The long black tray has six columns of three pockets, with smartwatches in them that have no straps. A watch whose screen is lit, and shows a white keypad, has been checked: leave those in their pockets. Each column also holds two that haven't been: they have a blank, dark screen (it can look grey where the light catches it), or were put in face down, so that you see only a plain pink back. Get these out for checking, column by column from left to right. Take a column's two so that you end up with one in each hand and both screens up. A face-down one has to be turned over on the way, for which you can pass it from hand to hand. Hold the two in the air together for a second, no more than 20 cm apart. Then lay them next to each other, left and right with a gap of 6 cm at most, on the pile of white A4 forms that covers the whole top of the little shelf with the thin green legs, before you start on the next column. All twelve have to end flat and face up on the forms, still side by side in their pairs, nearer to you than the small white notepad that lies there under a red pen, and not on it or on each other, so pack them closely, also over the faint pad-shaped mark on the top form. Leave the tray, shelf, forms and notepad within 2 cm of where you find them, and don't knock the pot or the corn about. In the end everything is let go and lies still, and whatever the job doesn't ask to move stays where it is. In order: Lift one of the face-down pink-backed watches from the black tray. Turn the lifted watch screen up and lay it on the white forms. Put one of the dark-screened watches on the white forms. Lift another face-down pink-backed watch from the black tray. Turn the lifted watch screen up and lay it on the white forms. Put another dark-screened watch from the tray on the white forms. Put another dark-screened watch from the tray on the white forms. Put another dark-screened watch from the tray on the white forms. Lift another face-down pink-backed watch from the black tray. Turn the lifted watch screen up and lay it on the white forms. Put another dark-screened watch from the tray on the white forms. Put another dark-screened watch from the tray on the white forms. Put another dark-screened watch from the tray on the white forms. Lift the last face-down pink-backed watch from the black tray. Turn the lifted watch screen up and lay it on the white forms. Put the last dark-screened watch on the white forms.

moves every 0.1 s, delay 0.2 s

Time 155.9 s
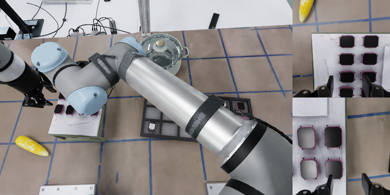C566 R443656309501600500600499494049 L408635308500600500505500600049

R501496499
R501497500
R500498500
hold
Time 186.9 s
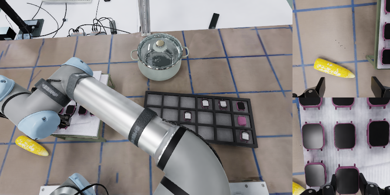C566 R408665293501600500600499494038 L364641292500600500600500495075

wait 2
R499504500
R499508500
R499511500
R499514500
R500515500
R500515499
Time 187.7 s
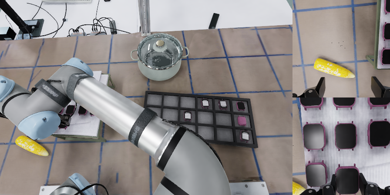C566 R407665293500600500600500494038 L364641292500600500600500495075

R500514499
R500513499
R500510500500500500514
R501508500500500500505
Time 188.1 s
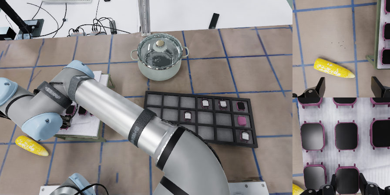C566 R407668293500600500600500494038 L364641292500600500600500495075

R501506500500500500505
R501505500500500500505
R501503500
R501502500
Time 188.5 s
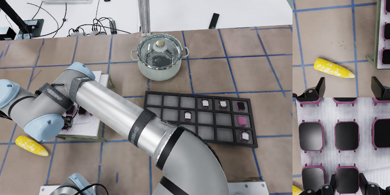C566 R407669293500600500600500494043 L364641292500600500600500495075

R500494500
R500487500
R505471500500500500506
R509457501500500500506
